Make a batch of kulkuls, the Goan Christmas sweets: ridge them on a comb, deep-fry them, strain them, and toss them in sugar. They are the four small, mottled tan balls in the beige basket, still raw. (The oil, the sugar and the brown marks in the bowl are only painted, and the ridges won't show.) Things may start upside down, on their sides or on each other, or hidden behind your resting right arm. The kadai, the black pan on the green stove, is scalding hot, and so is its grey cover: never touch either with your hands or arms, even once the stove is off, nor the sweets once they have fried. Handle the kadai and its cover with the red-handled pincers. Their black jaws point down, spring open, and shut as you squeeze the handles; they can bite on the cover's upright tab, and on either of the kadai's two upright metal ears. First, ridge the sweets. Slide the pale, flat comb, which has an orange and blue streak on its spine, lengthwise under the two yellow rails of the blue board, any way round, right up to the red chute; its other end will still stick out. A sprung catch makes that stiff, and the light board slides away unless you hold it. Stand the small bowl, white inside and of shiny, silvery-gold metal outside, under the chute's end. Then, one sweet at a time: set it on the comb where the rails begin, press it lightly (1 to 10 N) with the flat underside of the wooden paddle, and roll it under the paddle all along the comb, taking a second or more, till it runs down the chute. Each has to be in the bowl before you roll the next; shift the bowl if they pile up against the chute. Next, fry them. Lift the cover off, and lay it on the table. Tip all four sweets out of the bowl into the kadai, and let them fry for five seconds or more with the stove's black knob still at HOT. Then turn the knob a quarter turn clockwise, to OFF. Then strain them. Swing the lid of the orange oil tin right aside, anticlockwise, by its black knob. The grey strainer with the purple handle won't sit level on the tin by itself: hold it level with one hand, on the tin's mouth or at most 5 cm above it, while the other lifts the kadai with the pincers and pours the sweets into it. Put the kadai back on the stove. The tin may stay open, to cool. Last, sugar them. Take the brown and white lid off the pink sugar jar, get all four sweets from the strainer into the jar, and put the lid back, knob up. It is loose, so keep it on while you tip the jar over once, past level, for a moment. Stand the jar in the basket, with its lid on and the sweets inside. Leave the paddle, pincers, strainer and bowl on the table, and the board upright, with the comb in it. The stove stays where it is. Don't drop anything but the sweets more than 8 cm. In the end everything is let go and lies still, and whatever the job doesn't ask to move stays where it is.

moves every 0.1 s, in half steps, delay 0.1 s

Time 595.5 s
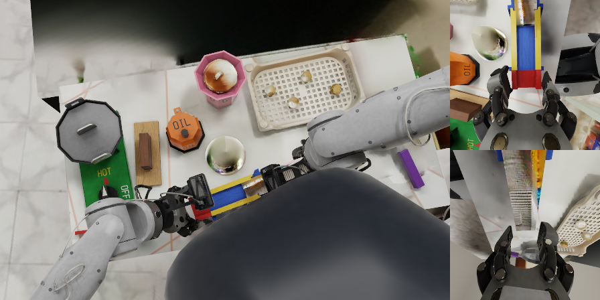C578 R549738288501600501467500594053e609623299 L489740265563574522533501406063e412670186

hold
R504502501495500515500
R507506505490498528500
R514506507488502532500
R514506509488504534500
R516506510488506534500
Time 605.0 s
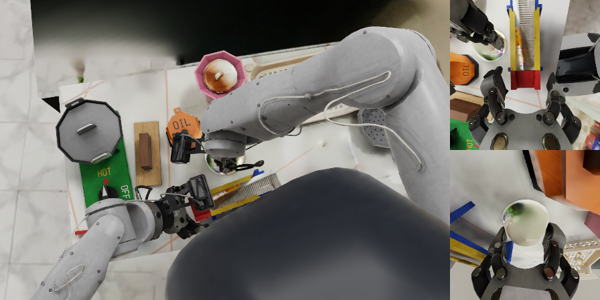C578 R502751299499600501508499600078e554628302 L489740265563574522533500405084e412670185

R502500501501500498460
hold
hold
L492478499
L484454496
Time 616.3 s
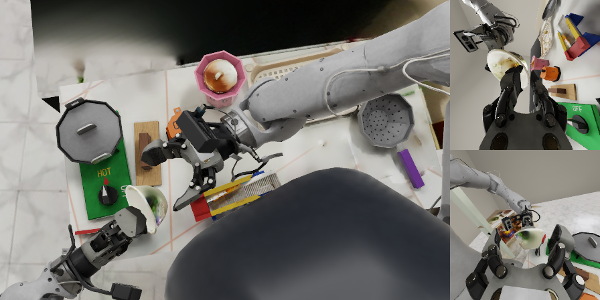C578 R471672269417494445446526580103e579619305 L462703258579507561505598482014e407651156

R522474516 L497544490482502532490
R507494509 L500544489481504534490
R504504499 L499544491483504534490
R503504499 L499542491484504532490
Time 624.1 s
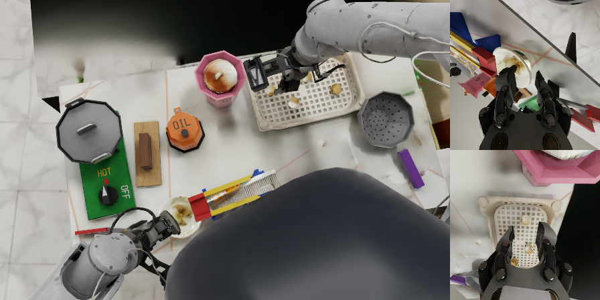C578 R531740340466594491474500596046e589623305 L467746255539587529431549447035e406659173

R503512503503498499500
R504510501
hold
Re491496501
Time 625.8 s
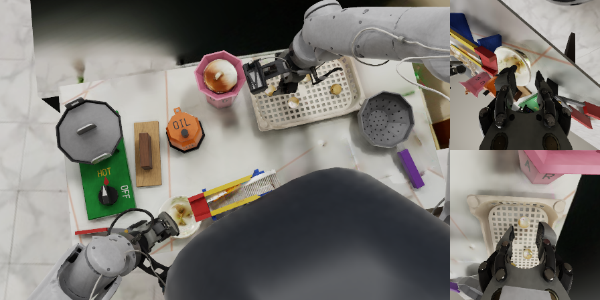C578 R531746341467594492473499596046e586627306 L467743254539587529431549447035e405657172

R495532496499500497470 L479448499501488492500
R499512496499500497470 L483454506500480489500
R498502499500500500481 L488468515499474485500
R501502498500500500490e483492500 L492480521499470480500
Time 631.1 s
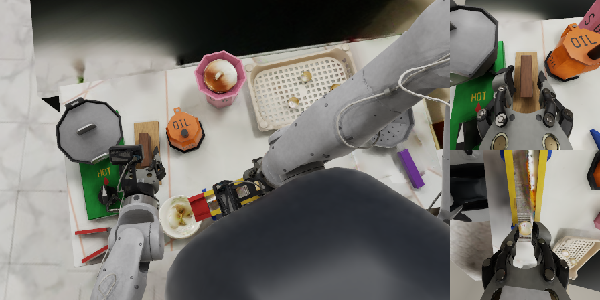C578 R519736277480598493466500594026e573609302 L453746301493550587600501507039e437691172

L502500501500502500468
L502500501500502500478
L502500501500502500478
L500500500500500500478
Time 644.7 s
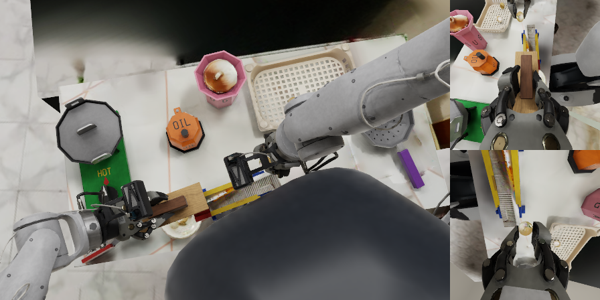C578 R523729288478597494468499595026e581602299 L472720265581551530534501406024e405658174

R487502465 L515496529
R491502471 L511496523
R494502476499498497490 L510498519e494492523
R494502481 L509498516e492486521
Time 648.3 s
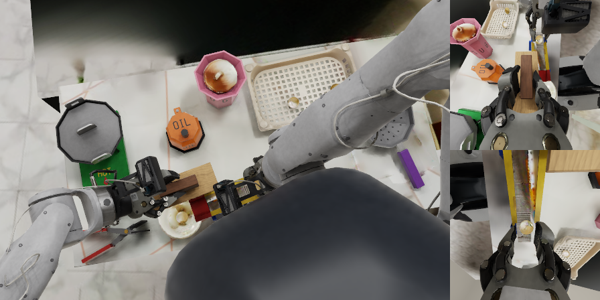C578 R519735277481598493466500594038e572607301 L478718274581550530534502406024e404656186

R509444529
R515452546501502504500e567468486 Le495484509
R525464560501504504505e574480489 L517492506e496486516
R528470563500504506505 L534484512
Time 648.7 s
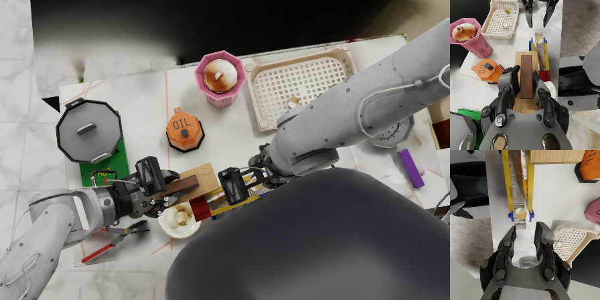C578 R522725283480598492466501594039e581600298 L478718275581550530534501406024e403655187

R530478570500504506500 L553478517
R530484570501506504500 L561478520
R530492570501506504500 L563480521
R530496569501504504500 L565482521
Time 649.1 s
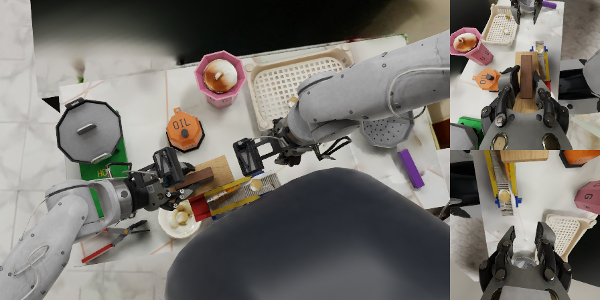C578 R528722295476597491468500595042e593599296 L487715278581551531535501406024e404656192

R532498571501504504500 L565486520
R532500571501504504500 L565488520
R532508569501504504500e536524500 L565492520
R531514567501504504500e533530503 L567494520
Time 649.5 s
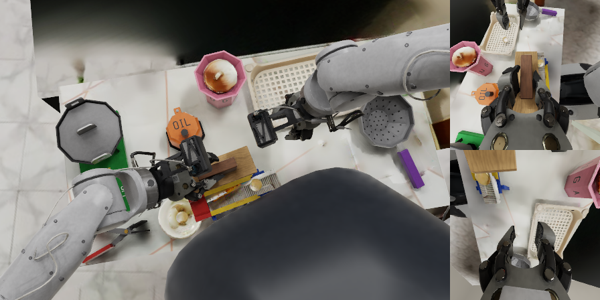C578 R535722309473596491469500595042e599601295 L500713283581551531535501406024e408659200

R529524560499504504500 L565498521
R530532558499504504500 L565502521
R528540553 L563506521e536534535
R526544546499504502500 L563508519e540536531
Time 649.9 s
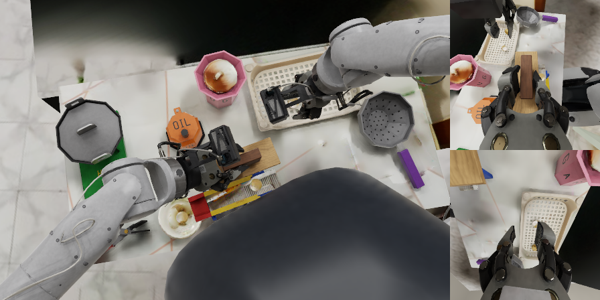C578 R540727321470595492471499596042e603607297 L512713287581551530534502406024e413663208

R519540535 L555510518
R516536527 L548510515
R510530521497500501500 L536512513
R509526516 L531510507
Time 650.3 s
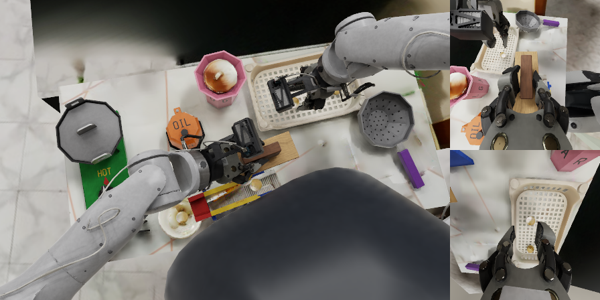C578 R544734328468594492473499596042e602613300 L522715291581550530534502406024e419668214

R508522514 L525510507
R505518510 L521508506
R503512510e504516501 L518508504
R503510510500500500500e506514502 L516506504
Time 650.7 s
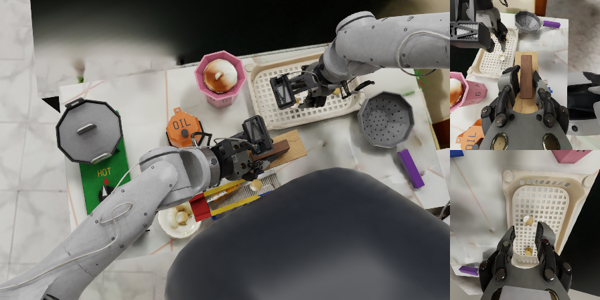C578 R545738330468594491472500596042e601616301 L526717292581550530534502406024e423670216

R503510510 L516506504
R504510508 L516504504
R501506504 L512504502
R501506504 L510504502
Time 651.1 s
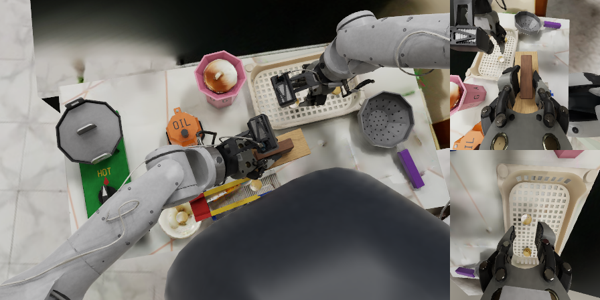C578 R546740332468594491473500596042e601619301 L529718293581550530534502406024e424671218

R500508506 L512504502
R501506504 L512502502
L506502500
hold
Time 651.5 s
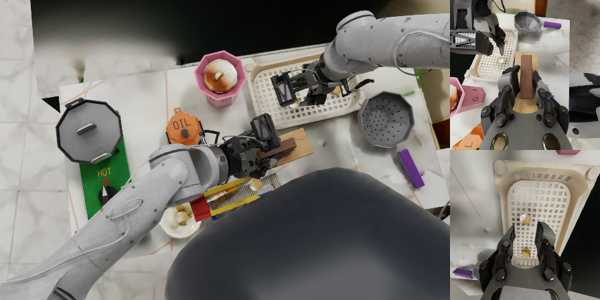C578 R547742333468594491473500596042e600620302 L530718294581550530534502406024e425672218

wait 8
R498520499 L514500480
R494542498 L525500460
R495552496 L531506445
R495552496 L529510445
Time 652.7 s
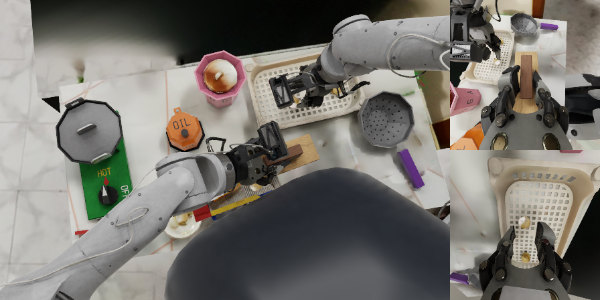C578 R545747333468594491473500596042e598623303 L534718289581550530534502406024e426673217

R499530497500500500473 L516520461
R501510498500500500473 L501526481
R499500502501502503484 L483526494e499512480
R499500502502502501491 L477520492e493508478
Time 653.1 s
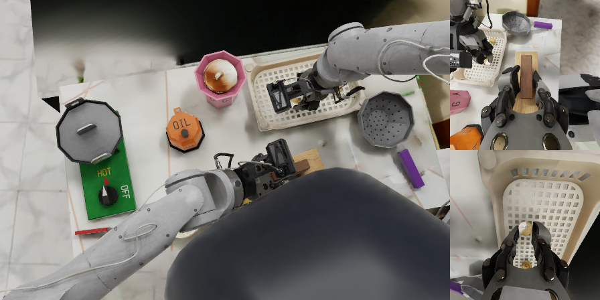C578 R545752332468594491473500596026e596627304 L537722282581550530533502406024e425675213

R503502499500500500491 L464512489
R500500500500500500491 L450504486
R500478500e496476499 L440504482
R501454498e507460494 L439502482
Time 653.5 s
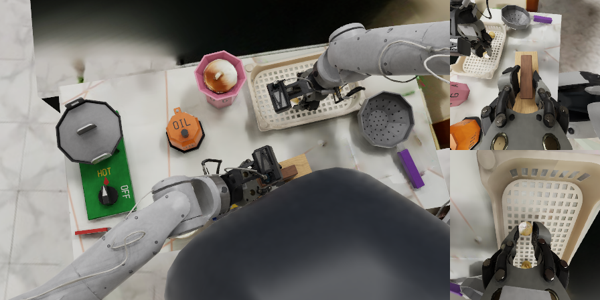C578 R545751332467594491473500596026e597626304 L530724279581550530533501406024e422674208

R493440491 L437502479
R488438481 L437502481
R484444469501500498490 L439504482e474486454
R480450463 L439504482e477486453
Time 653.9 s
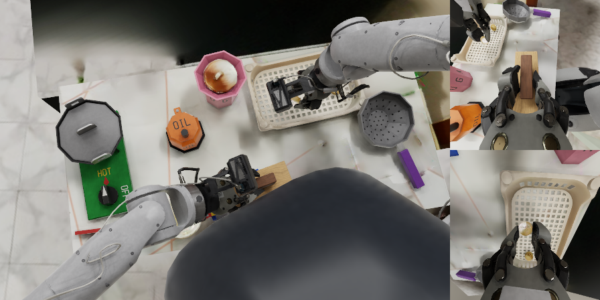C578 R544741329468594491473500596026e599617302 L518724275582550530533502406024e415670201

R476456455501498498490 L439504480
R477460451501498498490 L437504479
R474468448501498496490 L437504479
R471474445501496496490 L437504479
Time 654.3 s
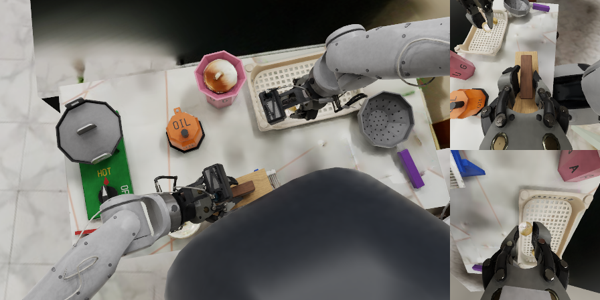C578 R539732320471595492472500596026e600610299 L506724271582550530533502406024e410667193

R469484440e499490497 L437504479
R469490440501498496490e496496501 L439502480
R470496436501498496490 L439504482
R469498433 L437504481
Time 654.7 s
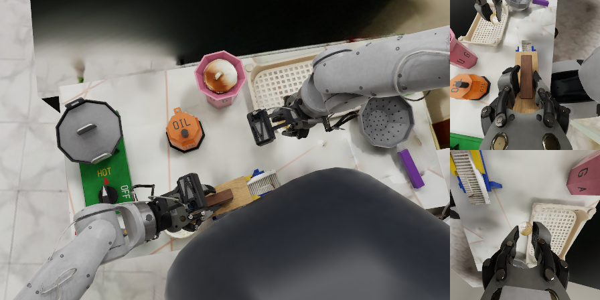C578 R533730308473596493471499596026e599608299 L495724267582549530533502406024e406661186

R471500434499496496490 L437506481
R473500435499496496490 L437506481e492480465
R472500437499496496490 L437506479
R474502437499496496490 L435506479
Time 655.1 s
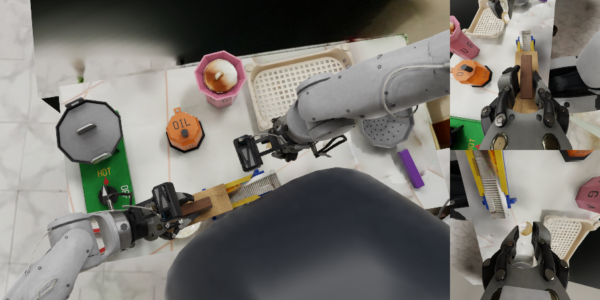C578 R527729296476597493469499595026e593607300 L484724263582549530533502406024e404657179

R476502444 L435508480
R482502451499498496490 L437508481
R486502463 L453486494
R486500467501496498490e485510505 L468466505
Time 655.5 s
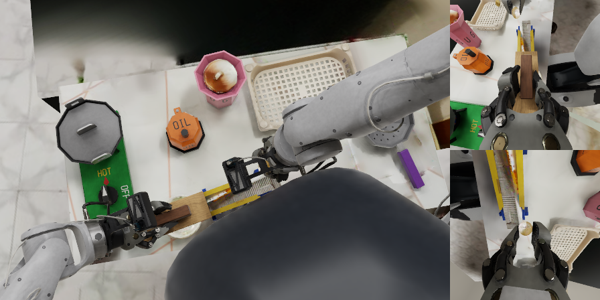C578 R523730286478597493468499595026e587608301 L472724259582550529533501406024e403653175

R491500473e490510505 L487466525
R491500478 L498482535
R495500483 L506490536
R495500485499500497490 L507492534
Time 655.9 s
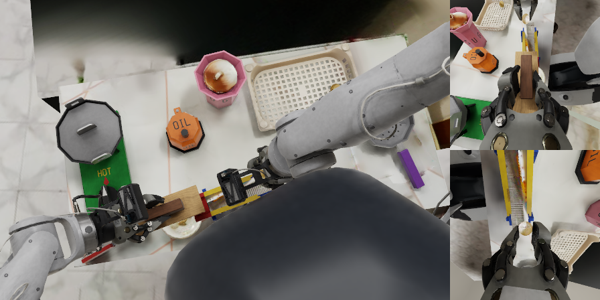C578 R520730282479598493466499594026e584609302 L470720263581550530534501406024e402651176

R495502485 L505494527e497496526
R494502487 L504494523e495490526
R496500488 L501496520
R497500486501500498490 L500498517
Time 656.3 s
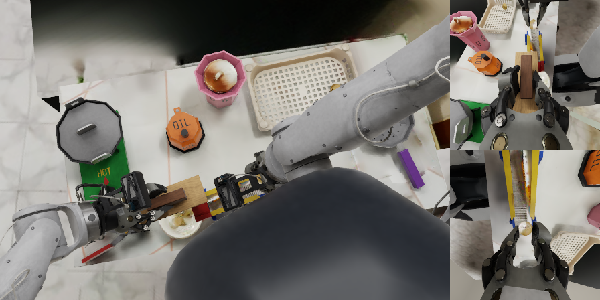C578 R519730279480598493466500594026e582609302 L471719268581550530534501406024e402652181

R499500491 L501498515
R500500494 L502496513
L501496509
L500498511
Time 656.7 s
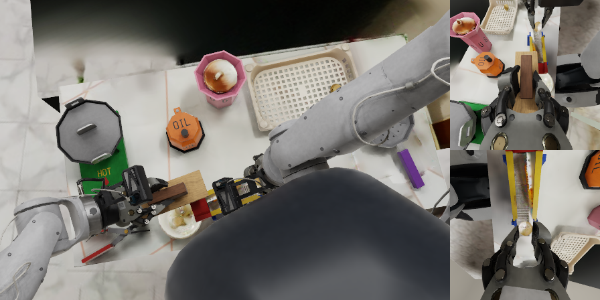C578 R519730278480598493466499594026e580610302 L472719271581550530534501406024e402652183

L502498513e496488518
L501496509e495484515
L498496506
L499498504
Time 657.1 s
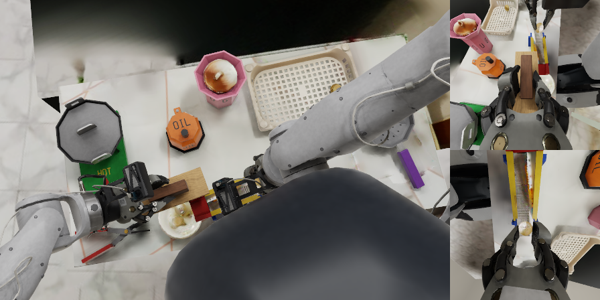C578 R519730277480598493466500594026e580610302 L472719272581550530534501406024e402651185

hold
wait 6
R500514500
R500528500
R502534501
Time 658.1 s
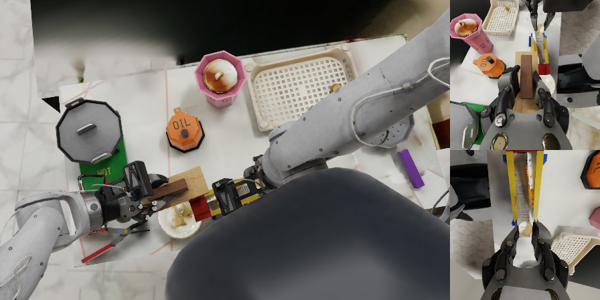C578 R518731277480598493466500594026e580611303 L472718272581550530534502406024e402651186

R503530499
R502518501
R502506501 Le497490503
R501502503500500500514 Le497490503
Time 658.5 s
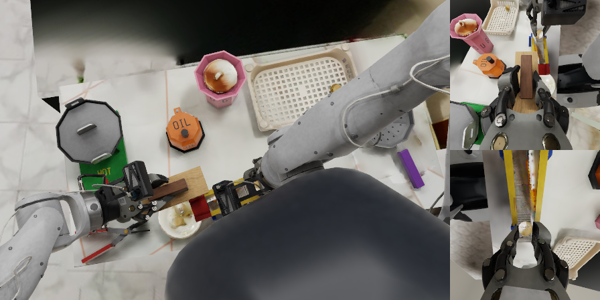C578 R519736277481598493466500594026e577614304 L472718272581550530534502406024e402651186

R501502503500500500514
R501502503500500500510
hold
hold
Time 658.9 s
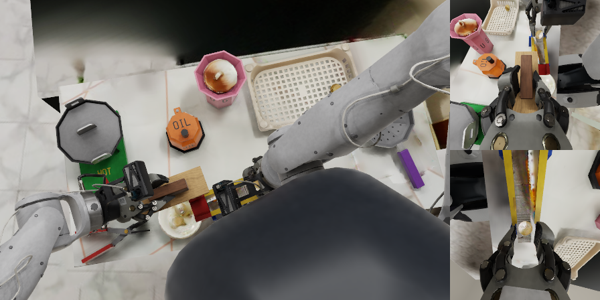C578 R519736277481598493466500594038e578614304 L472719272581550530534502406024e401650186

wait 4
R499476502
R501452503
R511452521 L502498501
R527464537501500504500 L506498502
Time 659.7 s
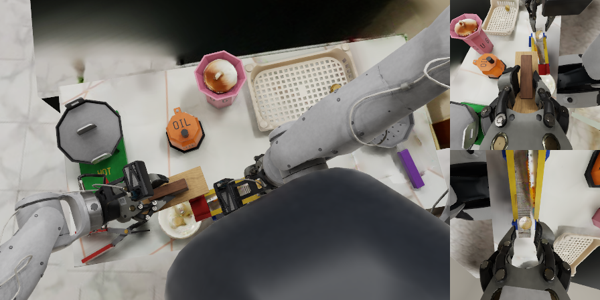C578 R520731278481598492466501594038e581611303 L472718273581550530534502406024e401650187

R539482550e571488487 L529490508
R542492554501504503500 L551480517
R542496554501506504500 L569474521
R542496554501506504500 L569478521
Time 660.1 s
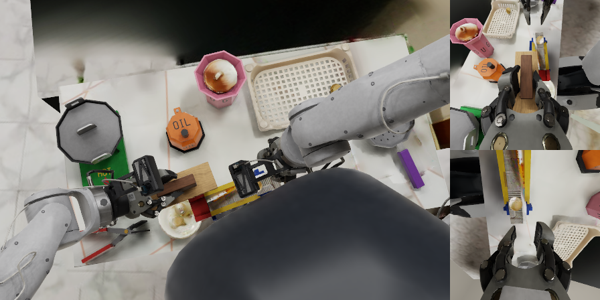C578 R527728287479597492466500594038e593608300 L478716275581551531535501406024e402650189

R543498556 L571480522
R543498556499504502500 L571482522
R543498556499504504505 L573486522
R543498556501504504505e556510480 L573490522
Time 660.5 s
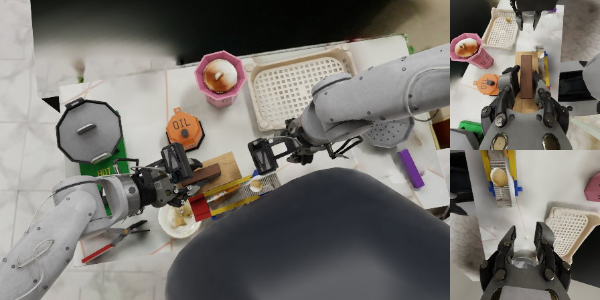C578 R536728297477597491467500594039e603607297 L492713280581551531535501406024e404653197

R543496556501506503500e552512481 L573494520
R541496556501506504500 L572496520
R541498556 L572502520
R543500556501504504500 L571504522
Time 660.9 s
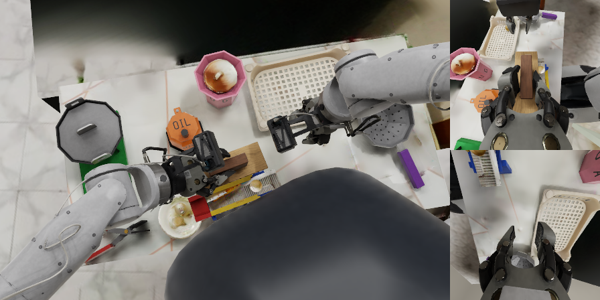C578 R545727307474596492468500595043e613609293 L505712285581550531535502406024e408657206

R543502556 L568508518
R543504556499504502500 L564512517
R542508554499504502500 L555514514e535534526
R544514554501504503500e521526495 L547514511e532532518
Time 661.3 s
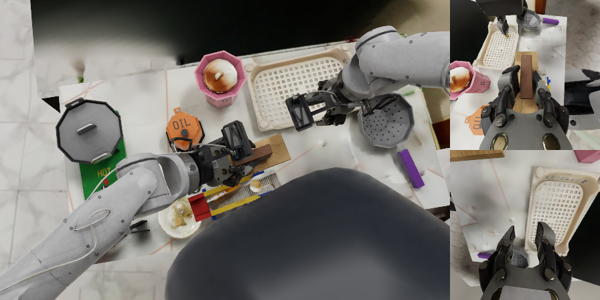C578 R554728318472596491469500595043e617611291 L518714289581551531534502406024e415661214

R544520550499504502500e518528498 L539510510
R540520549499504504500 L533508510
R540524549 L525508507
R540526547501504503500 L522508504
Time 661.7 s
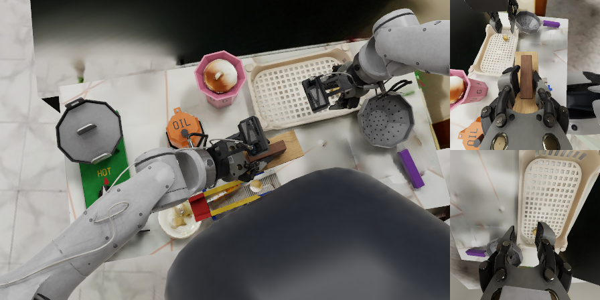C578 R563732328470595491471500596043e620616291 L525716292581550530534502406024e420666218

R533526538 L518508502
R527524531499502502500 L516506502
R519520524 L515506501
R518516521 L515506501
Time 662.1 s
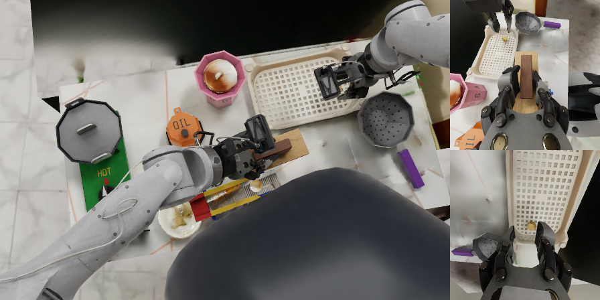C578 R569737335468594492472499596043e619620293 L528717293581550530534502406024e422667219

R513512517 L516508502
R510512514499500502500e481500512 L516506502
R507510511e479498511 L511504500
R511510510 L505502498
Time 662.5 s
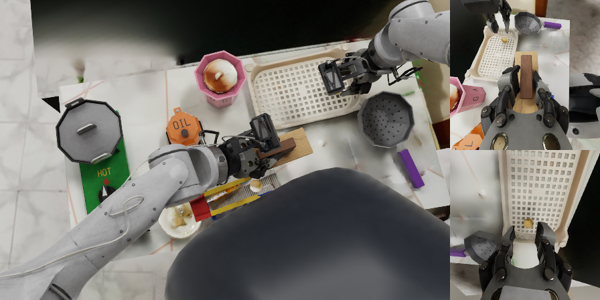C578 R571739338467594491473500596043e616622295 L530718294581550530534502406024e424668221

R507508511 L503502497
R505508510 L505502498
R502504507 L505500498
R502502505 L503500497
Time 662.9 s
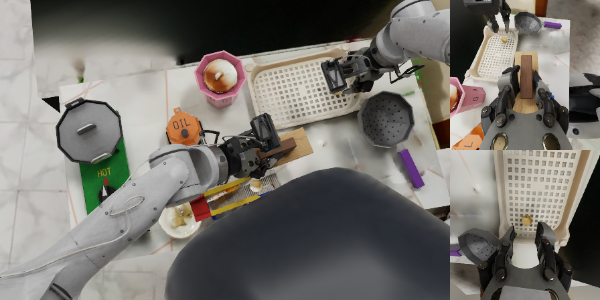C578 R573741340467594491473500596043e614622296 L530718294581550530534502406024e424668221

R504504508 L503500497
R502504507e485496507 L503500497
Re487494506 L503500497
L503500497
